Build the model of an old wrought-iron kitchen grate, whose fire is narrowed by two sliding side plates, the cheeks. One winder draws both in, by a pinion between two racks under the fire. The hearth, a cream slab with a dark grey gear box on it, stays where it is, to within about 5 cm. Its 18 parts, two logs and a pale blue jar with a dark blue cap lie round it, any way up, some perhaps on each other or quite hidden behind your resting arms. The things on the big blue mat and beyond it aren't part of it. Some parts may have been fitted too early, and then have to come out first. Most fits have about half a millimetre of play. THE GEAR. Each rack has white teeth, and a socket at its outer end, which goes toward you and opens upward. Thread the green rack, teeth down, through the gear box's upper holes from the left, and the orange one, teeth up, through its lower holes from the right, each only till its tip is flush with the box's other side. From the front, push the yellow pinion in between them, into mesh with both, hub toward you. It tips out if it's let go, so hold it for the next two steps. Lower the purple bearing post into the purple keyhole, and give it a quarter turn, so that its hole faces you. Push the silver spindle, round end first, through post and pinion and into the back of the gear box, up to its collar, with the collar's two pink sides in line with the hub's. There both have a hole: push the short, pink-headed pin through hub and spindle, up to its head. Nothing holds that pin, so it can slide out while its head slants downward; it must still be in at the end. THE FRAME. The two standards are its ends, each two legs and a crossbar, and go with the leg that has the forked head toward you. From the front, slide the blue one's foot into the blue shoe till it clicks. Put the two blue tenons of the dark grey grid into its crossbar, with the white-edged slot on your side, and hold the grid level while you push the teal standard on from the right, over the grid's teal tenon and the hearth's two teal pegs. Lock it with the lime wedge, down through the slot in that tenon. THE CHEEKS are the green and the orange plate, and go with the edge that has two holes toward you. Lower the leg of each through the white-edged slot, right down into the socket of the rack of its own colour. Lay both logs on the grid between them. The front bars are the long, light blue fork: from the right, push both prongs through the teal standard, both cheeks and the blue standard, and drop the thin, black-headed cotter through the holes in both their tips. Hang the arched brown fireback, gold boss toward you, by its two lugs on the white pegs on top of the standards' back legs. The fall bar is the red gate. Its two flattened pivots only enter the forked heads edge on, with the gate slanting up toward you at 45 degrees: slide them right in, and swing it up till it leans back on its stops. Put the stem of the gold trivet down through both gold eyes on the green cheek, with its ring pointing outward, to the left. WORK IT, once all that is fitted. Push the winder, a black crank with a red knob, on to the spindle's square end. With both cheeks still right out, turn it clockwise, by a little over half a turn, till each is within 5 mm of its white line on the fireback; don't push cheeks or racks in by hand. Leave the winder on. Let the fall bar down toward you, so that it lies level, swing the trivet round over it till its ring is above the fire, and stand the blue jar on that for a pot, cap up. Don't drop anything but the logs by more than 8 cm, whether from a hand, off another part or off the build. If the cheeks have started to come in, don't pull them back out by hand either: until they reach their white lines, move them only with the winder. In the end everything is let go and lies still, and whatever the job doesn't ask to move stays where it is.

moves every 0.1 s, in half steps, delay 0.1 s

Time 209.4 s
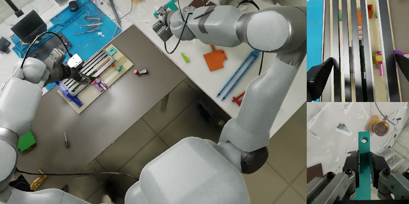C574 R506727415472564572430436530016e571611319 L432745351535587535570501428084e410636244

R468516459528440497490
R469518461528440497490
R469522461528438497490
R474526466528440497490
